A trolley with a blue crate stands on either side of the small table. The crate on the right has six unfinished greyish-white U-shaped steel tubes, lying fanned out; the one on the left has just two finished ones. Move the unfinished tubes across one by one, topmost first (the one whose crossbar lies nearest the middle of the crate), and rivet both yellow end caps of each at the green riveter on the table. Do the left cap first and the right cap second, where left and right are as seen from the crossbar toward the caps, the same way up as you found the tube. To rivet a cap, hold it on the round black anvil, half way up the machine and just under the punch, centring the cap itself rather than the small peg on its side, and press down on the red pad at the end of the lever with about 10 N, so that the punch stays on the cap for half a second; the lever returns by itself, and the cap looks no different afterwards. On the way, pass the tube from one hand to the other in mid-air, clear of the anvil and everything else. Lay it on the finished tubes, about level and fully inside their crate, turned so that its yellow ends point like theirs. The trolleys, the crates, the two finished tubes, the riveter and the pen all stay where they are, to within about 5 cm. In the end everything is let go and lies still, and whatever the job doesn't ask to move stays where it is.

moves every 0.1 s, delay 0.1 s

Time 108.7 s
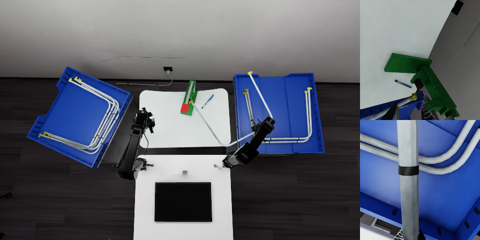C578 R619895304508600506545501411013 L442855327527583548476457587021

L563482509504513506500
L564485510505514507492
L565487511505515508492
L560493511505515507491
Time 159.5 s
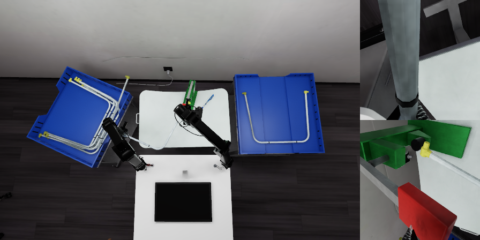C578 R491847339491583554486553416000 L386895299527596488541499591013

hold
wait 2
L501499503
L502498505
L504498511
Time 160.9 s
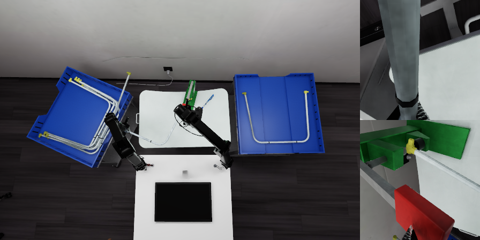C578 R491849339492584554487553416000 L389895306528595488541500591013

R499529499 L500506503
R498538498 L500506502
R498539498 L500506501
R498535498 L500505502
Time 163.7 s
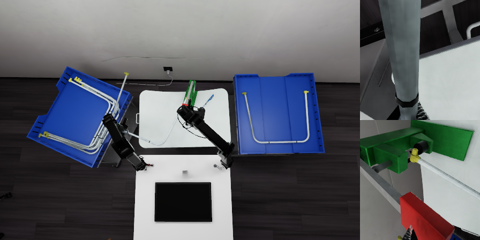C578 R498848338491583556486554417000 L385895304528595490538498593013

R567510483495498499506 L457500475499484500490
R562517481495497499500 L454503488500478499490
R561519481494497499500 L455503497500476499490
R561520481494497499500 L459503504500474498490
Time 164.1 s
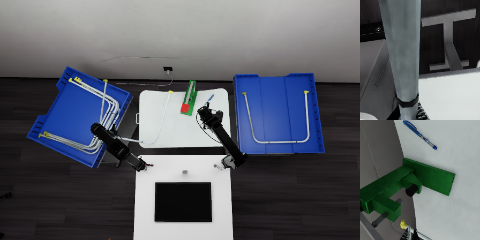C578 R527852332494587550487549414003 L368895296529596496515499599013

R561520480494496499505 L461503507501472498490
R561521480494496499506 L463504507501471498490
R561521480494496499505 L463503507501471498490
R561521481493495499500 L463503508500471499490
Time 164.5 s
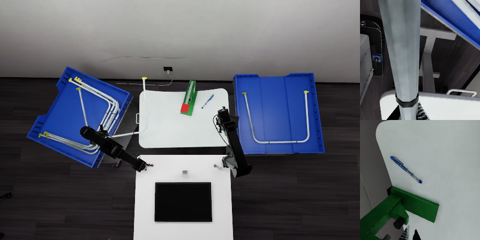C578 R553860325497590543488542410005 L352897297529595507480499598013

R560521480493495499500 L463503508501471499490
R560522479493495499500 L464503509501470499490
R560522479493494499500 L465503509501470499490
R561522480494494499506 L465503511501471500490
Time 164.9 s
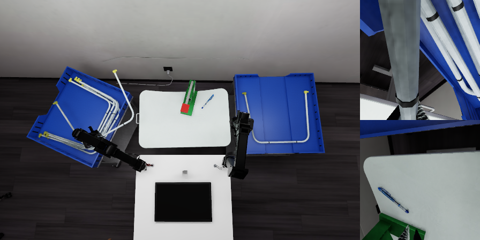C578 R578868318499594535490535407006 L338899299526595517447500585013

R561522479494494500506 L466503511501471500490
R561521480494495500506 L469502511502473500490
R562521482494495499500 L471502510502475500490
R562520483495495498500 L476501510501479500490
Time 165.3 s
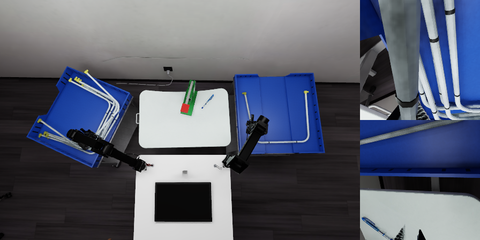C578 R604877311500597526493525404013 L326901302519595524421501562013

R563520483496496498500 L479500509501483501490
R565520483495496498500 L485499506501488501490
R566520482495496498500 L488499505501492502490
R565521481495497498506 L491499503501496502490
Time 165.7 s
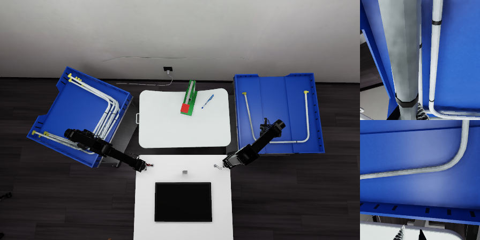C578 R629885305502598518496518402013 L321902305515595527411502545013

R565521481495497498506 L493498501501498502490
R565521481494497498505 L495497501
R564521481494497499500 L495497501
R562521480494498499500 L495497500
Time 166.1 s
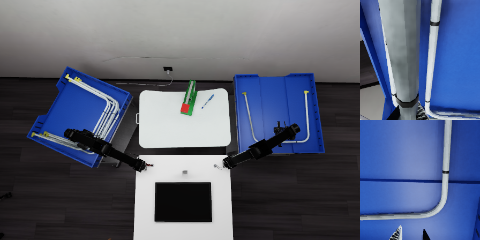C578 R656894299506599511499511401020 L320902305515595527410502543013

R561521479494498499500 L496498500
R556521480495499500500 L496498500
R550521482495499501500 L497498500
R539522486496499501505
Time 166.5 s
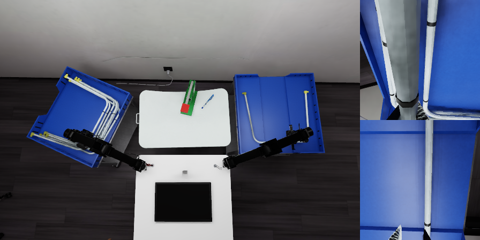C578 R684903292509600503501503400020 L319902305514595528409501543013

R530524489497499501505
R518528493
R509532495
R504527498
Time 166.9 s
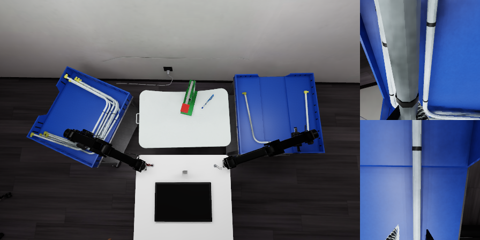C578 R692912289509600499502499400025 L319902305514595528409500542013

R504519501
R502509501
R500504500
hold
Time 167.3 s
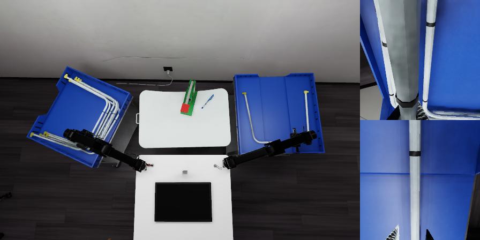C578 R694918289509600499502499400025 L319902305513595528409500542013

hold
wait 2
R500505500 L500509500
R501510501500500500500 L500517500
R503518501500500499500 L501532500498500499490
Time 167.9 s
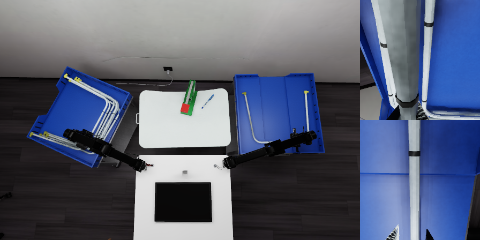C578 R694919289509600500502500400025 L318902305512595529410499543013

R505523501500501497500 L502544500497500498490
R506527501500501497500 L503548499496500498490
R508527501 L502542497496499499490
R506523501 L500531498
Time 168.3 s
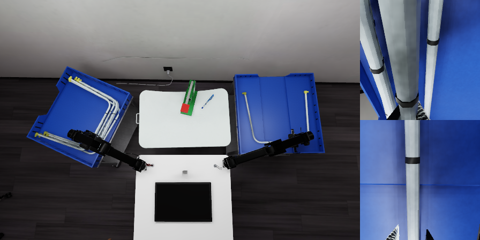C578 R695929289511599500502500400025 L319917305514595526410501543013

R505518501 L501524499
R505512501 L502516499499499499514
R504509501 L503510498499499499513
R502504501500500499494 L503501497498499498511
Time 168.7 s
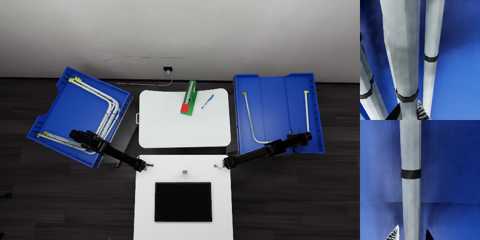C578 R696935289511599500502500400025 L318921306512595528410499543019

R502501501500500499494 L506495493496499497500
R501500501500500499477 L506480493496499498500
R501499501500500499480 L506469493496499498500
R501499501500500499488 L509456493496499498500
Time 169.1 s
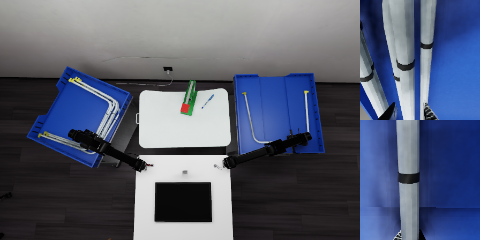C578 R696936289512599500502499400012 L318915307511595529410498543025

R501499501500500499488 L514450491495499497500
R500492501500500500488 L524454491495499496500
R500485500 L531463490495499496500
R499471494 L531475491495499496500
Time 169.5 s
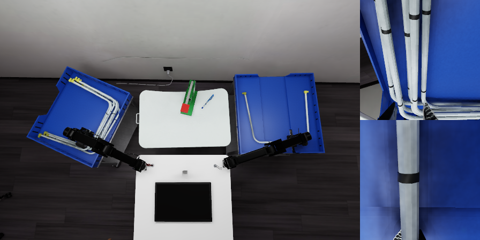C578 R696936289512599499502499400013 L321894307510595530410496543025

R497459489 L528482492495499496500
R497449485 L522491493495499496500
R497448484 L517496493495498496500
R495456487 L511503493495498496500
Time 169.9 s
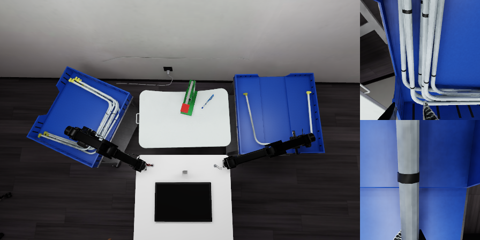C578 R696922283512599497502497400013 L329884307511595530410496544025

R495463490 L508506493495498496500
R496472495 L506508494495499497500
R497477498503500500490 L506508494495499497500
R498485501503500499490 L505508494495499497500
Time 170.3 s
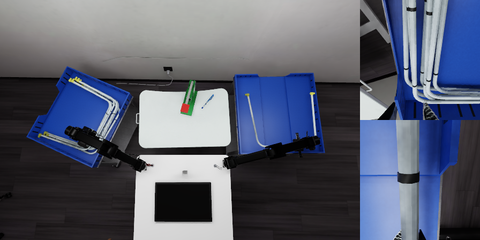C578 R695912278512599496501496400013 L330883307511595529410497544025

R499490504503500499490 L505508494495499497500
R501492504503500499490 L503507495496499498500
R501494504503500499490 L502506497497499498500
R501494504503499500490 L501504498
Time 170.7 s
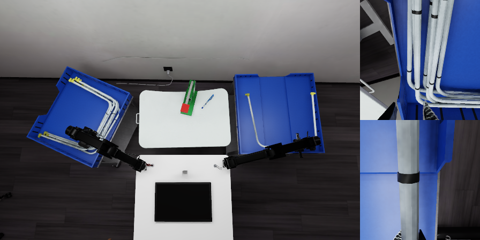C578 R695910278512599496501496400013 L331885306513596526410500543025

R501494504503499500490 L501502499
R500495504503500500490
R498500502
hold
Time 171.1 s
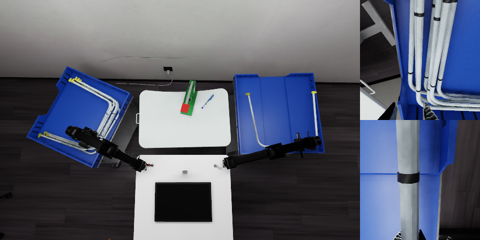C578 R695909279512599498502498400013 L331885305513596525410501543025

hold
hold
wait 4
R496498502500499500490 L507498501501502501500
R492498503 L514496502502503501500
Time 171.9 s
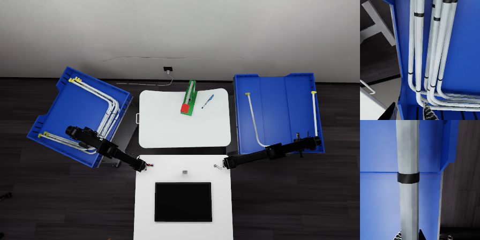C578 R694909279512599499502499400013 L332885305514596525410502543025

R485497507500497500490 L528489505503507502500
R479497510501495499490 L538485508505509504500
R465494514501492500490 L552481511507513504500
R456492519501490500490 L559480512508515504500
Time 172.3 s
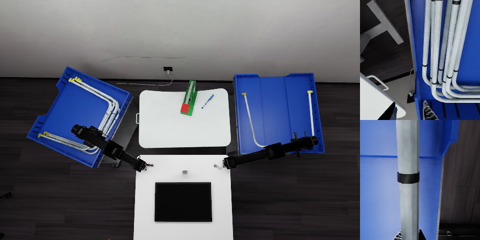C578 R687907279511599499504499400013 L344882307514595526414499550025

R445490523500488500490 L564479513508516504500
R439490524501487500490 L565479513508516504500
R436490524501487500490 L565479512508515504500
R436490524501487500490 L566479512508515504500
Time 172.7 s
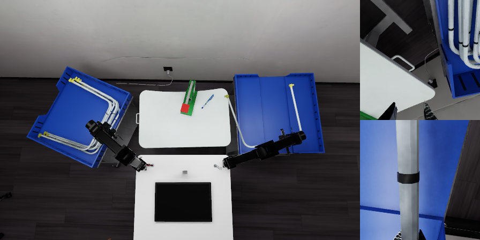C578 R664902287510600501520500402013 L369875312515594531426490567025

R436491523500488501490 L566480512508514504500
R436492522500488501490 L565480512508514504500
R440493520500489501490 L564480511507514504496
R445494519500491501490 L564480511507514504500
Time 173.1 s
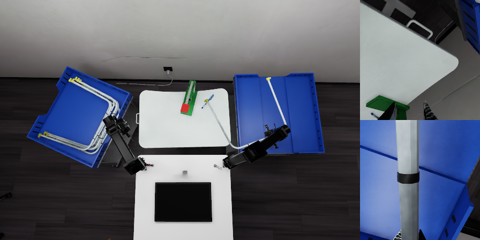C578 R639896295509600504536500407013 L395867317517592536443479579025

R457498520499494502490 L564481511507513504500
R466501520498497502490 L564481512507513503500
R479504516 L564479513507512503500
R487504510 L564478514508512504500
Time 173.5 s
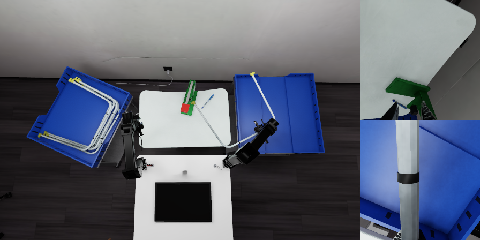C578 R622894303508600506545502411013 L421860321520590538462471588022

R495504503 L564479514508512504500
R499504499 L564480515508513504500
R500504498 L566480515508514504495
R500504498 L566481515508514504495
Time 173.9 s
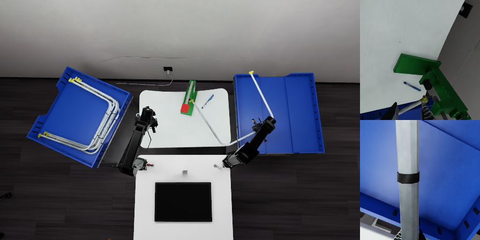C578 R620894305508600505544501410013 L447853326523588541481463591021

R500504498 L566484514508514504493
R500504498 L566486514509515504495
R500504498 L562491513509516504493
R500503499 L557495513508516504495
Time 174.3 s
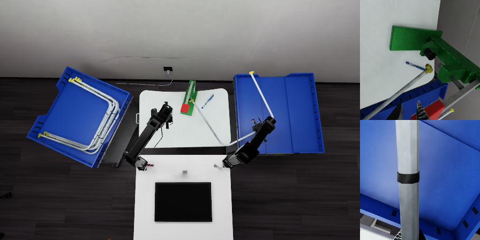C578 R621894304508600504544500410013 L473848332527586543502454589012

L546498513508514503500
L538499511507512503500
L526497509506509502493
L520498506504507501493
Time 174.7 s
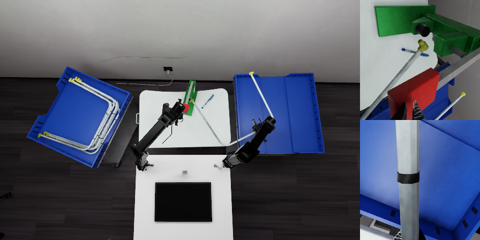C578 R621895304508600504543500410013 L489848336531584544519449584004

L510497504503504500500
L505497503502502500500
L502497502
L502497502
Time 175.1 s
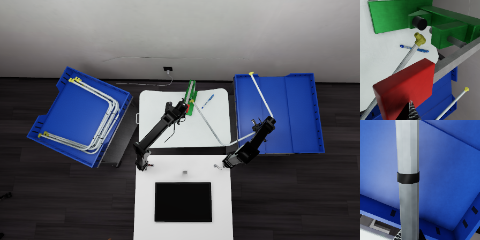C578 R620895304508600503544500410013 L492848337532584544523448582000

L502497502
L502497502
L501498501
hold
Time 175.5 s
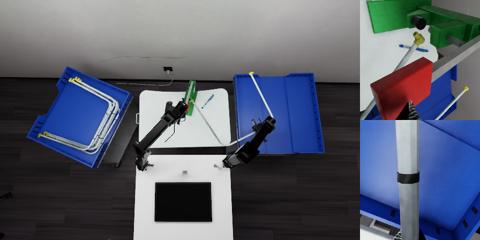C578 R620895304508600503544500410013 L493848337532584544523448582000

hold
R498500502
R497501504
R494501508
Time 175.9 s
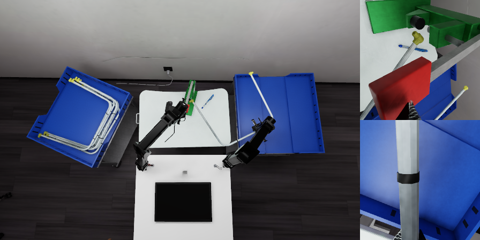C578 R620895305508600503544500410013 L493847338532584545523447582000

R492501510
R491501511
R492500511
R494499509
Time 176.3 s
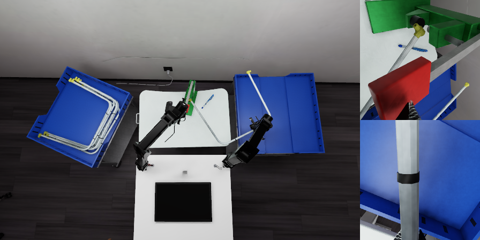C578 R616896308507600503544499410013 L493847338532583545523447582000

R496498508
R499501505 L500506500
R501503502 L500513500
R502505501 L500525499
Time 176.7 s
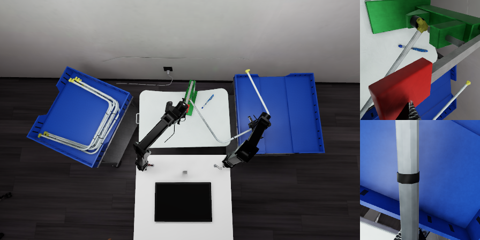C578 R615896310507600503544500410013 L493849338532583545523447582000

R501505500 L499533498
R501505500 L499540498
R501505500 L499540498
R501504501 L499535499
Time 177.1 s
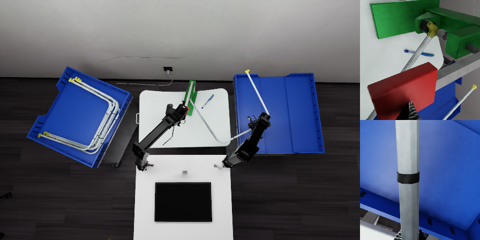C578 R615898310507600503544500410013 L493861337532583545523447581000

L499532498
R502500500 L498526498
L498525497
R502499500 L496525496496500503500
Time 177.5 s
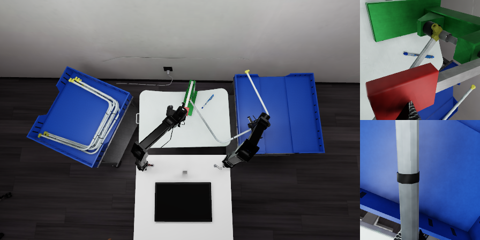C578 R615899310507600503544500410013 L494867338535580549521442579000

L494525494495500505500
L493525492494500506500
L492525492493500506500
L492525492493501506500
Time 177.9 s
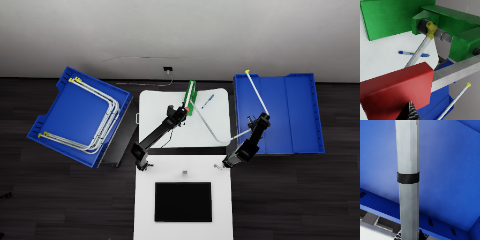C578 R615899310507600503544500410013 L494867338536578551520440577000

L492525491493501506500
L493525491493501506500
L493525491493501506500
L492525491492500506500
L492525492492500506500
L492525492493500506500
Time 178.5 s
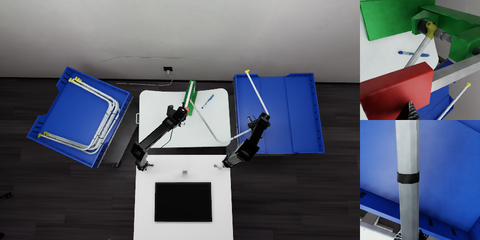C578 R615899310507600503544500410013 L494867338536578551520440577000

L492525491493500506500
L492520492493500506500
L492516492493500506500
L493506492493500506500
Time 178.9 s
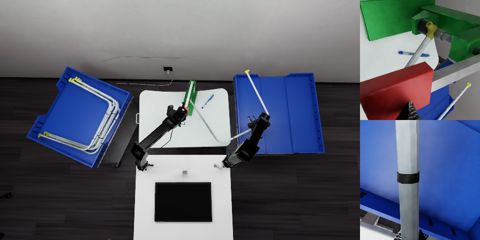C578 R615899310507600503544500410013 L494867338536578551520440578000

L492496493493500505500
R496494498 L494480495494500504500
R491489496 L496468497496500502500
R474490491 L493464494495500502514
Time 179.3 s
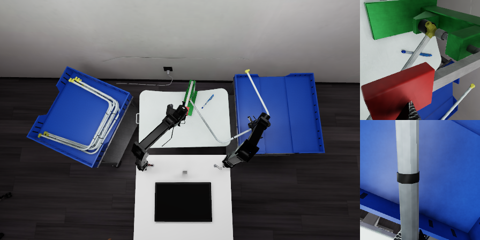C578 R615897310509600504544500410013 L493860338534581548522444580000

R458496487 L488465489493500503506
R442500485499504504490 L475485474488501505506
R437501485500509504490 L464503462484502505500
R432501487500515503490 L459510457483502504509
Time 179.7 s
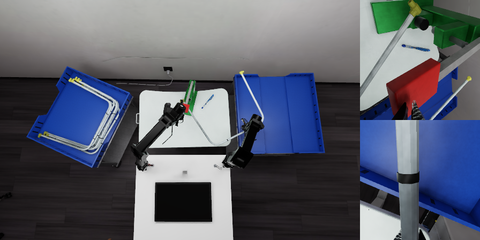C578 R600895306511599504543499410013 L488848333532585542524450583007

R430501488500518503490 L460509457484502503507
R428501488499520503490 L464515458484502503511
R428501487499522503490 L466520457483503504508
R429502486499523502490 L475530461482503504511
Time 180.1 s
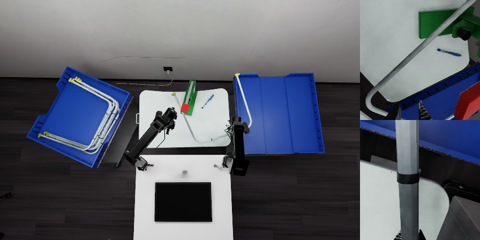C578 R574894302510599503528500404013 L474852317530592524527467590019

R431501486499524501490 L482538463482503503507
R432501487499524500490 L495543473484502502508
R433501488499524500490 L505541482487502501505
R433500489499523499490 L511536489489501501505
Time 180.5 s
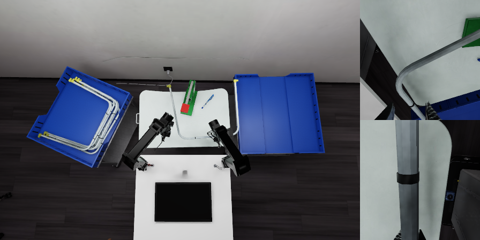C578 R546894296509600500505500400013 L469866305527596505531487594031

R433500489499522499490 L511534490490501501500
R439500490499521498490 L509527492492500501500
R446501491500519498490 L507523493493500501500
R458501493500516497490 L505516494494499500500
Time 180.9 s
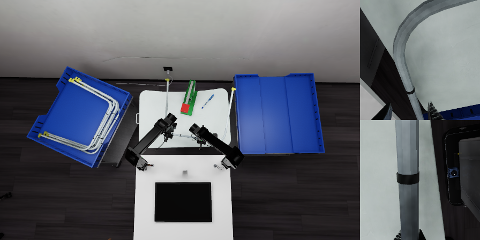C578 R517894291508600497480499402013 L473878303525597494534497594034

R467501494500513497490 L503513494495499500500
R480501496500509496490 L501507495496499500500
R488501497500506496490 L500504495497499500500
R498501498500504496490 L500502496497499500500
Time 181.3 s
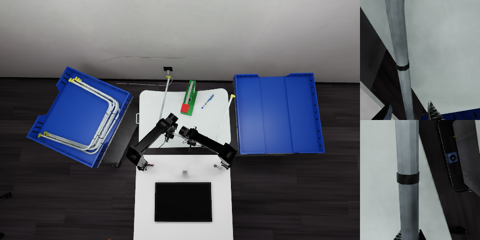C578 R505894289507600496469499405013 L474881302526596492534498594034

R504501499500502496490 L499502496497499501500
R507501500500501496490 L499501496
R506501500500500496490 L499501496
R506501500500500497490 L500501497
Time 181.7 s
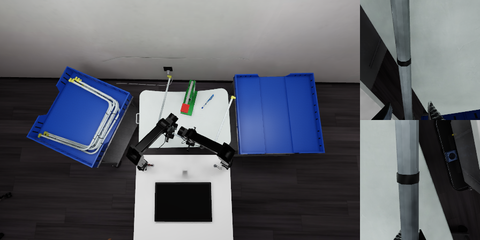C578 R504894289508600496467499406013 L474881302525596492533500594034

R506501500500500497490 L500501498
R506501500501500497490
R505501500
R503501501
